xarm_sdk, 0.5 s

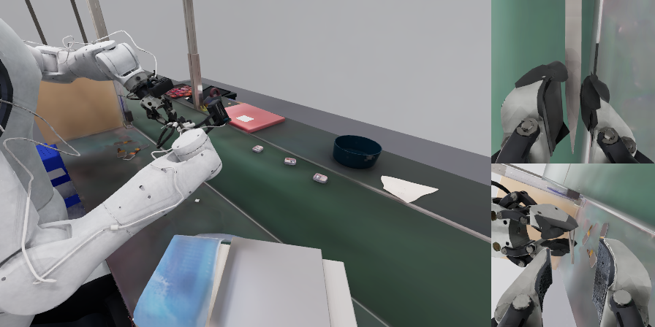R 421 -79 207, 40 91 -10, 34 -25 -91, 30. L 415 9 192, 31 -56 -77, -94 -8 -32, 9. Camera 107 -687 484, 58 62 -53, 73 -68 1
right.set_servo_cartesian([421.3, -79.2, 206.8, -96.5, -24.2, -21.3])
right.set_gripper_position(215)
left.set_servo_cartesian([414.7, 8.8, 191.8, -157.3, -33.5, -98.2])
left.set_gripper_position(65)

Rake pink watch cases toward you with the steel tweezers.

right.set_servo_cartesian([420.6, -63.3, 203.5, -96.5, -24.3, -21.3])
left.set_servo_cartesian([418.0, 7.5, 195.2, -156.7, -33.5, -98.4])
left.set_gripper_position(0)
